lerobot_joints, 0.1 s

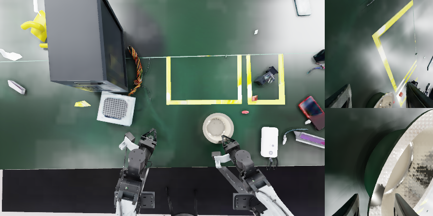R joints 27 88 34 5 2 -91, 323 -148 45, 60 27 -76, 66 37 65, 36. L joints -12 75 50 -19 8 -83, 361 208 171, 67 -28 -68, 63 -26 73, 55. Camera 463 143 962, 2 2 -100, 0 -100 -2
{"right_j1.pos": 27.3, "right_j2.pos": 88.2, "right_j3.pos": 33.9, "right_j4.pos": 4.8, "right_j5.pos": 2.1, "right_j6.pos": -91.3, "right_grip.pos": 37, "left_j1.pos": -12.3, "left_j2.pos": 75.5, "left_j3.pos": 50.4, "left_j4.pos": -18.7, "left_j5.pos": 7.9, "left_j6.pos": -82.8, "left_grip.pos": 56}

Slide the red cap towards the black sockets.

{"right_j1.pos": 27.6, "right_j2.pos": 86.2, "right_j3.pos": 34.0, "right_j4.pos": 3.1, "right_j5.pos": 2.9, "right_j6.pos": -90.9, "right_grip.pos": 42, "left_j1.pos": -12.3, "left_j2.pos": 75.5, "left_j3.pos": 50.4, "left_j4.pos": -18.7, "left_j5.pos": 7.9, "left_j6.pos": -82.8, "left_grip.pos": 57}
